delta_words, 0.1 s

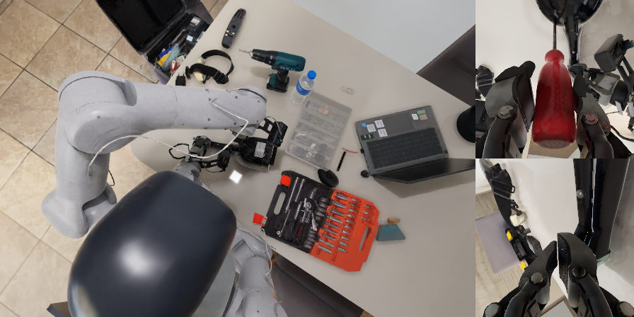R -128 1037 261, 25 54 80, -17 84 -52, 0. L 15 863 234, -1 100 6, -37 6 -93, 32. Camera 1086, 0 99 17, 100 0 0

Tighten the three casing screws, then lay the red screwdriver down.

R down 9 near 4 tipnear 1 L right 0 tipaway 0 close 32
